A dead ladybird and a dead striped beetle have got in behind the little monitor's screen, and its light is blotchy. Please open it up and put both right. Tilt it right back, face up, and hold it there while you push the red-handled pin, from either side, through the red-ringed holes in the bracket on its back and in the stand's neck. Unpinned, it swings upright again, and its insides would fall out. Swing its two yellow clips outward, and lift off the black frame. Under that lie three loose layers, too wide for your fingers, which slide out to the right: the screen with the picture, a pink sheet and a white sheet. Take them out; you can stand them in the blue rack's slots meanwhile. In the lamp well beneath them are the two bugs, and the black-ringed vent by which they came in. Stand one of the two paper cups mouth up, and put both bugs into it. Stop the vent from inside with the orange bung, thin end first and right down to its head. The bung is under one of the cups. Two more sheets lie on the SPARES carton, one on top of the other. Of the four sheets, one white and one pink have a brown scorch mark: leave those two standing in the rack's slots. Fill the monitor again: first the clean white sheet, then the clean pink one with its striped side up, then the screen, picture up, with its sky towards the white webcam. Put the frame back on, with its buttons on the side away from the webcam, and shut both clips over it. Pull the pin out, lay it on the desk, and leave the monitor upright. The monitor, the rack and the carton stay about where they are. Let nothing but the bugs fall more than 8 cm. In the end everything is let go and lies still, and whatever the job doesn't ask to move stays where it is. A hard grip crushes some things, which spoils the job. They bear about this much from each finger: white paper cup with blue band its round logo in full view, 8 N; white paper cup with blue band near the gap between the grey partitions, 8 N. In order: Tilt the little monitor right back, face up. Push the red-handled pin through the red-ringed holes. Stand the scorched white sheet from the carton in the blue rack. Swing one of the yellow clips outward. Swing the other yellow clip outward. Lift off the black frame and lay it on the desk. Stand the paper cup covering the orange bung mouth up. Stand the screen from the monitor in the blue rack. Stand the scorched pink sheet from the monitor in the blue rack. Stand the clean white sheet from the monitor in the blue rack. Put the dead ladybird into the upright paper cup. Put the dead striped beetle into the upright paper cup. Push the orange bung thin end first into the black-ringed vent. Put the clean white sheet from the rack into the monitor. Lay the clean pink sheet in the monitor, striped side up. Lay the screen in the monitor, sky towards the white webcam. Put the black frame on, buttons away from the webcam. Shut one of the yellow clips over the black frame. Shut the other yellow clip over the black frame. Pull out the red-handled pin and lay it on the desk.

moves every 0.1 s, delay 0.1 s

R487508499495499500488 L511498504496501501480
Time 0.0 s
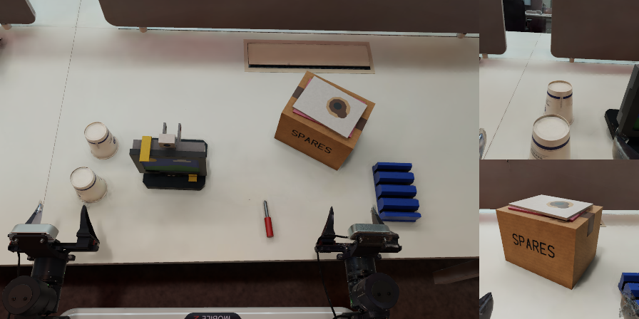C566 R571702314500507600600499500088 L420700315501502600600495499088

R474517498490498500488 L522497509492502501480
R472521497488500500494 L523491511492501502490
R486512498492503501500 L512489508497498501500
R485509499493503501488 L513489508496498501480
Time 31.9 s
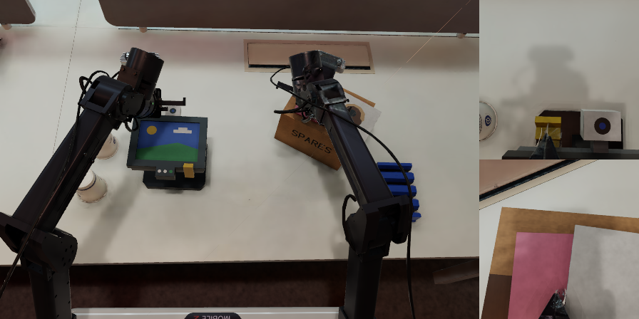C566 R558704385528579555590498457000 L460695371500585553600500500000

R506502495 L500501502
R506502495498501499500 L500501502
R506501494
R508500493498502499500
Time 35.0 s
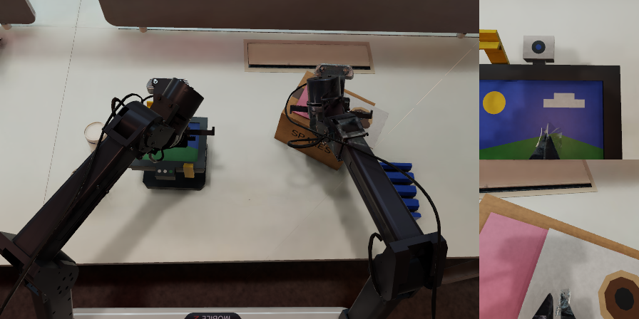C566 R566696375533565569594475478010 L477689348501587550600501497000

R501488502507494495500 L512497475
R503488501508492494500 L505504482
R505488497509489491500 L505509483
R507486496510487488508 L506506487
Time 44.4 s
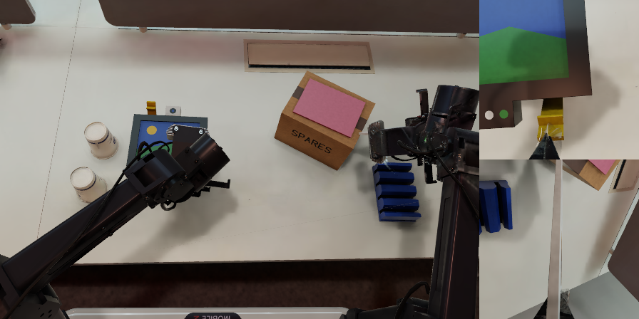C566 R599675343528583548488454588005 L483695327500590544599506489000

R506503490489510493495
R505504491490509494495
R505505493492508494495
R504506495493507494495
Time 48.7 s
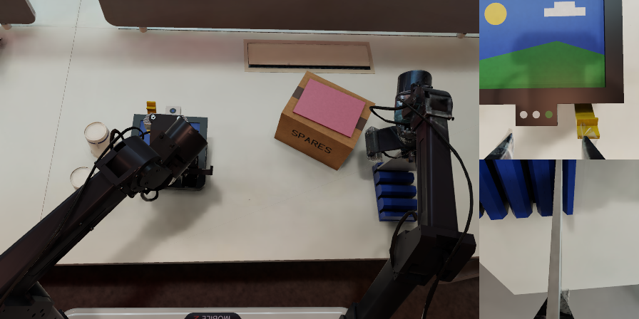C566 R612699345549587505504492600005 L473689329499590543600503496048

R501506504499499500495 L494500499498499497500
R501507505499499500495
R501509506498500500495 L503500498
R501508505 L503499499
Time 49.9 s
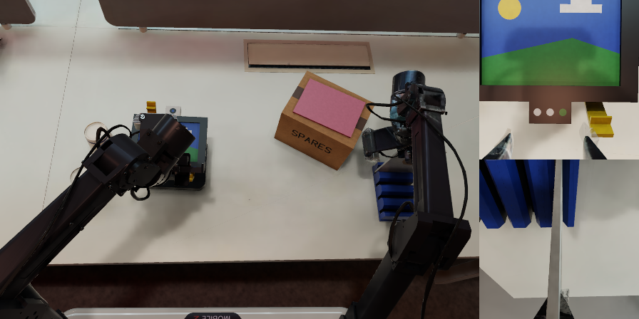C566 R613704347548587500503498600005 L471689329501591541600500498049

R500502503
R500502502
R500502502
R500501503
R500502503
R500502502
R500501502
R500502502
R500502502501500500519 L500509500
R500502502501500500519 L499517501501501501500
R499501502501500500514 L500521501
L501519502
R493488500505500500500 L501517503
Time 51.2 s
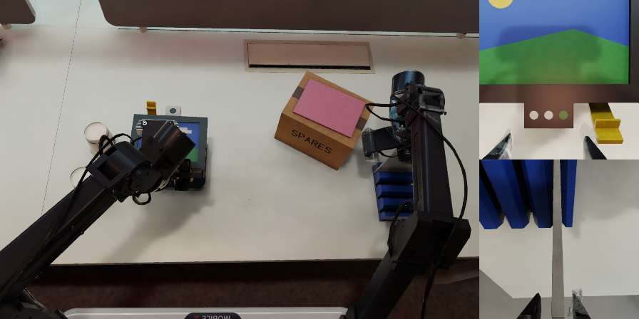C566 R613705347549587501503497600023 L471695328501591541600500497049

R487475500509500500500 L500516503
R480472501515502502500 L500510502
R475478503517504505500 L499504502
R472487505519506508500 L499501502
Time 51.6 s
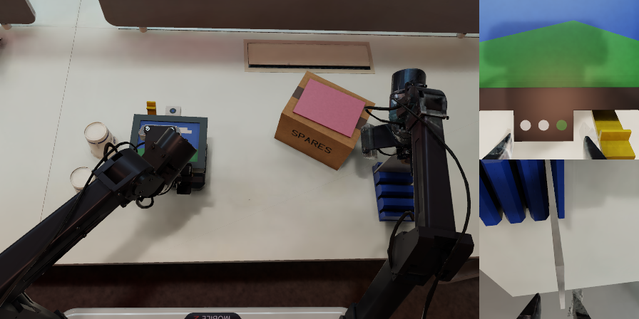C566 R607697347548587512506483598023 L471699329502591542600500496049

R470490506520506509500 L498501501
R470490506521507509500 L498502501500499501460
R470489507521507510500 L498502501500499501460
R471489506520507511500 L500502500500500500461
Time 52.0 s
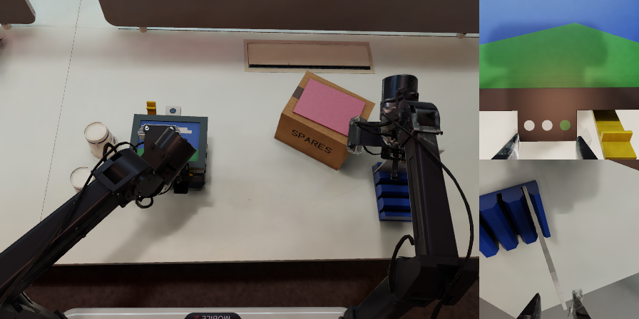C566 R598694348542587526515465592023 L471699329501591542600500497040

R470489505520506512500 L500502500500500500461
R470489504520506513500 L500502500500500500461
R469489504519505514500
R470489503519505515508 L500493500
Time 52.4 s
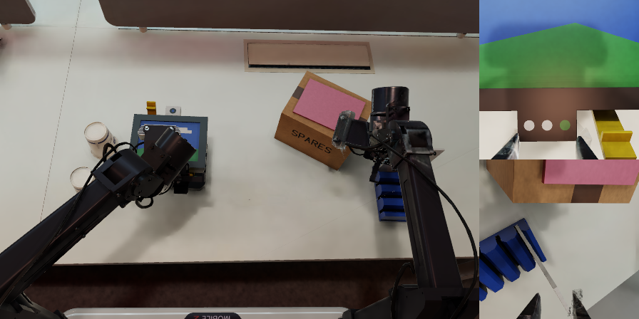C566 R588691348533584543528448581023 L471699329501591542600500497040

R470489501518505515508 L500485500
R470488500518505516518 L498475499
R469488500518504517515 L496472497
R470488499517503518521 L488482484
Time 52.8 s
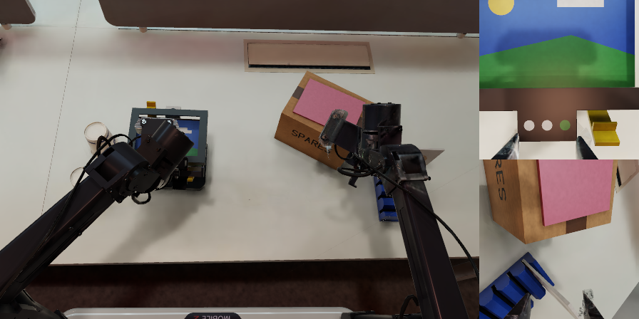C566 R577688346522579557543440567040 L471691329503590543600499496040

R470488498516503518515 L481495473
R480491500511502512508 L484500479
R482491500509501511500 L486500480
R481492499510500513500 L485503474
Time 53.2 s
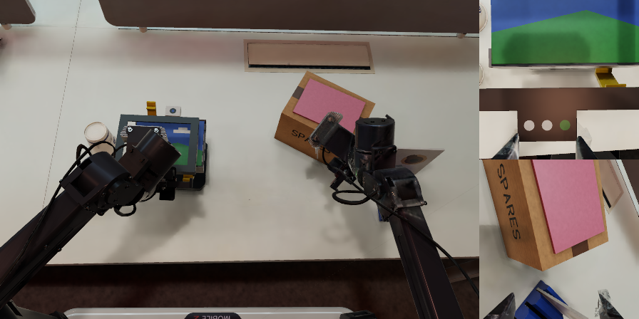C566 R569685344511572568556439556057 L466688320502591541600499496040

R479491497510500514500 L483501471
R479490498510500514500 L481500471
R480491497509500513500 L481502470
R480491496509500514500 L480502468
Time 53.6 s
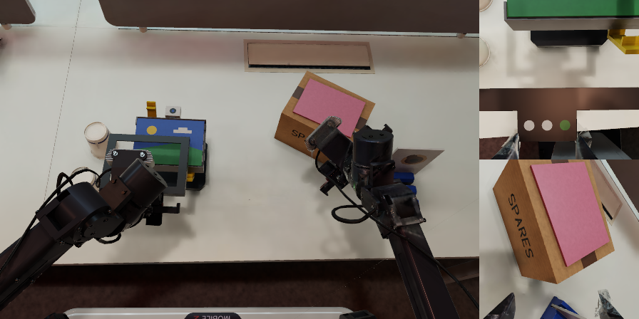C566 R563683342503567574565442550057 L461688309504591541600498495040

R485492499508499510500 L486502480500498502490
R483491498508499512500 L485503480501498503490
R480491495509499515500 L484505474501498503490
R480490494508498514500 L483503475
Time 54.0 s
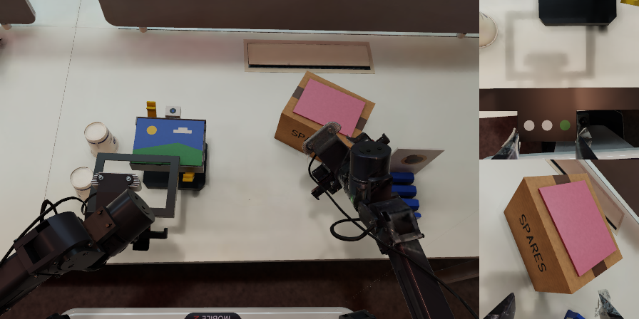C566 R558682339495561579572448545057 L457688298504591541600498495040

R479489493509498516500 L485510480501498502490
R476489490510498519500 L486517480501498502490
R473488487510497522500 L490527486501498502490
R473487487510497523500 L494533494502498502490
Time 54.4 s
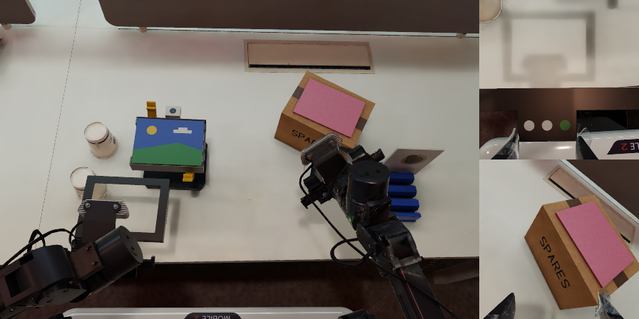C566 R551680334483552584581459542057 L452693287504591540600498495040

R476488488508496521500 L501536504503498502490
R479489489507496519500 L505535510503498501490
R482490490506496516500 L505530513503498501490
R483490490505496516500 L505530513
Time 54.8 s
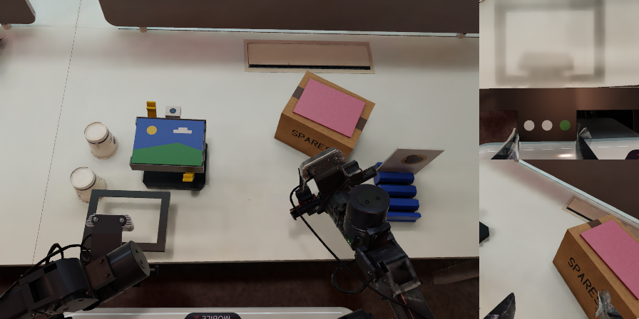C566 R545678329470541586587475542057 L452707287502592540600500497040

R483490488505495517500 L505534512
R483491488505495516500 L505533511
R482490488505495516500 L506532511
R483490488505495516500 L506531510
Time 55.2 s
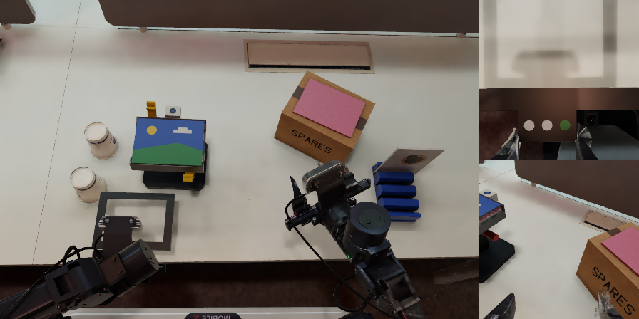C566 R539677323459530586589491545057 L454721290501591541600500497040

R485490488505495515500 L504529509
R490491493504496510500 L503517506
R494492498503497505500 L502514504
R495493500502498503500 L501515503
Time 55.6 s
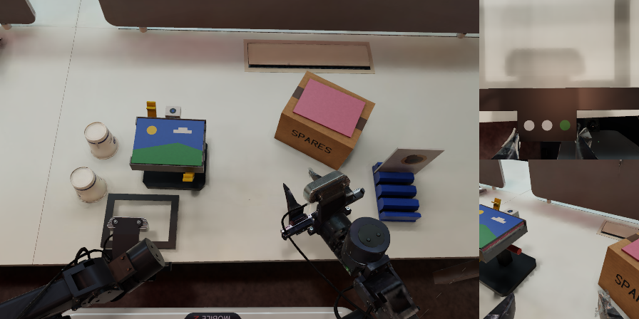C566 R536676320453523585588500548057 L455729292502591542600499497040

R496494500502498502500 L499517502
R497494500502499502500 L499514502
R496494500503498502500 L499511502
R497494500503499502500 L499508502
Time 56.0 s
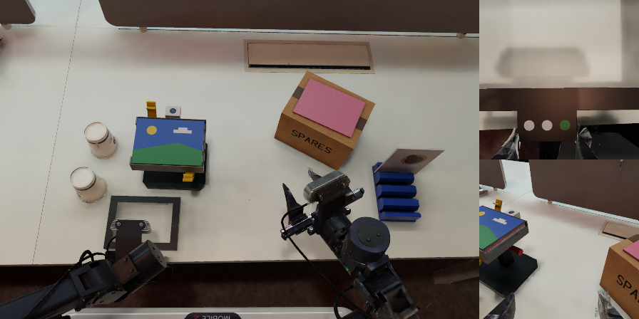C566 R536676320453523585588501548057 L455733292501591542600500497040

R497494500502499502500 L499508502
R497494500 L499509501
R497494500 L499510501
R497494500 L499509501
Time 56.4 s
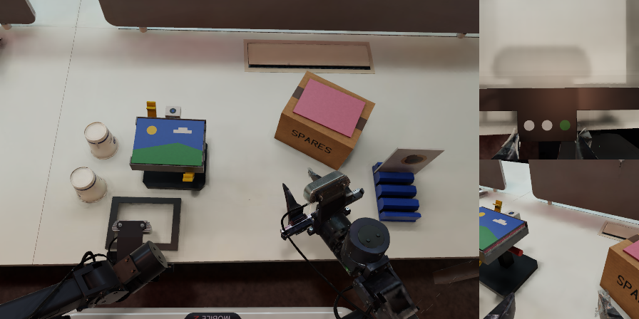C566 R536676320453523585588501548057 L455736293501591542600500497040

R497494500 L498506501
R497494500 L498503501
R498494500 L498502501
R498494500 L498502501
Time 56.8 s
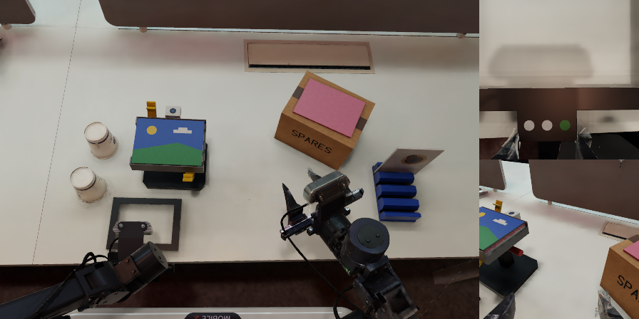C566 R536676320453523585588501548057 L456737293502591542600500497040

R497494500 L498502501
R497494500502498501500 L498502501
R498494501 L498502501
R497494500502498501500 L498501500
R498494500
R498494500 L498501499
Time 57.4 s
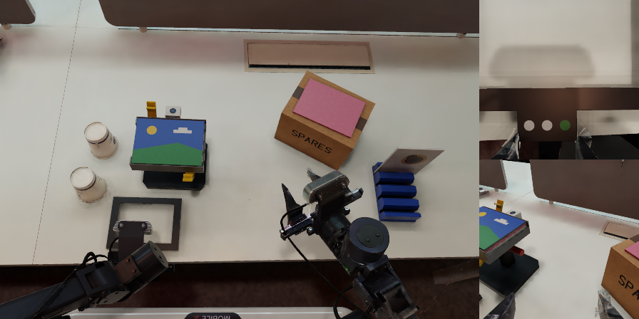C566 R536676320453523585587501548057 L455737293501591542600500497040

R498494500 L498501499
R498494500 L498501499
R498494500
R498494500
R498495500
R499496500
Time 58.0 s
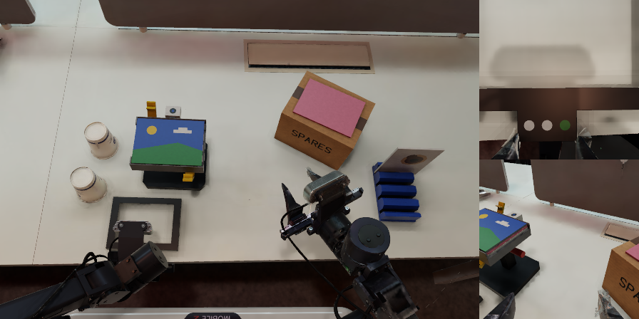C566 R536675320452522585587502549057 L455737293501591542600500497040

R499498500
hold
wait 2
L499501500500500500519
L499500500500500500519
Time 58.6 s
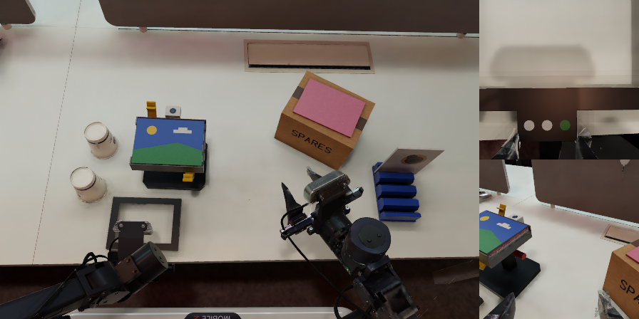C566 R535675320452521585587502549057 L455738293501591542600500497042

L500500500500500500516
L501499501
L502499502
L502499502
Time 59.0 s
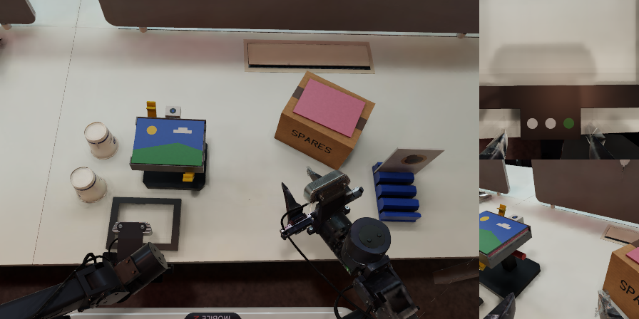C566 R535675320452521585587502549057 L455738292500591542600501497058

L502499502
L501480503
L499461505
L490465515503500499505
L478481521505500501505
L480490519504501501500
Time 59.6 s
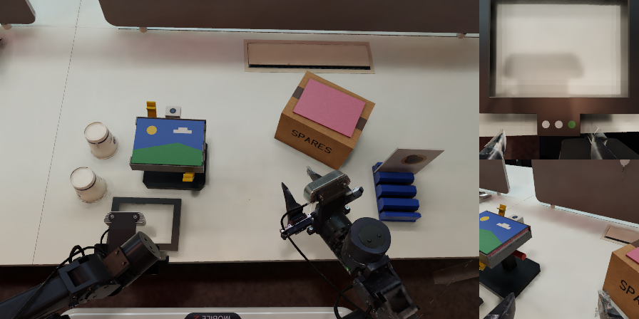C566 R535675320452521585587502549057 L450727297500589545600501499062

L482490521505502500505
L481490525505502499505
L483491525505502498500
L484491526506503498506
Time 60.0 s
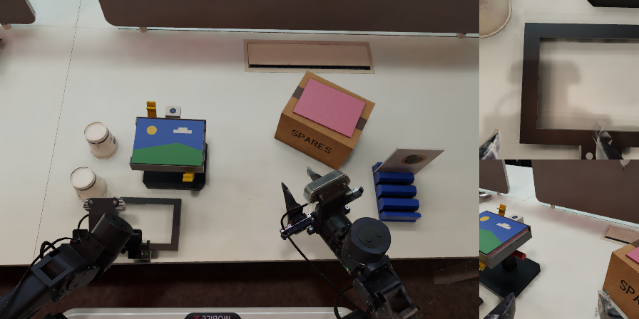C566 R535675320452521585587502549057 L442724305498587550600502501067

L482489527507503498505
L484489526507503498500
L484489527507503498505
L484488528507503498505
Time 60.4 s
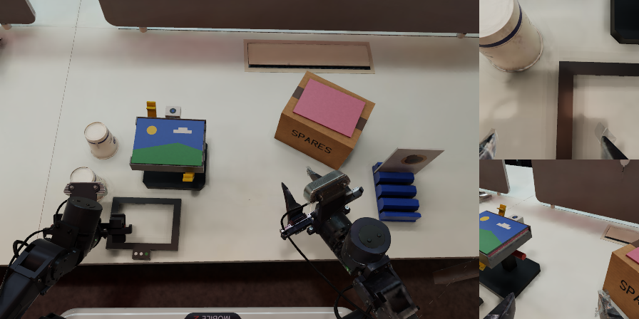C566 R535675320452521585587502549057 L431721314498583556600501501074

L485488527507503499500
L494489520506503498500
L496489518505503498506
L495489517505502498506
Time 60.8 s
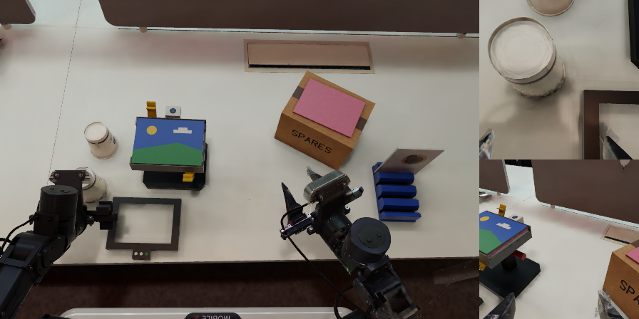C566 R535675320452521585587502549057 L425720320498581559600501501079

L494489517506502498500
L497490515505502498500
L498491514505502498500
L499491513505502498500
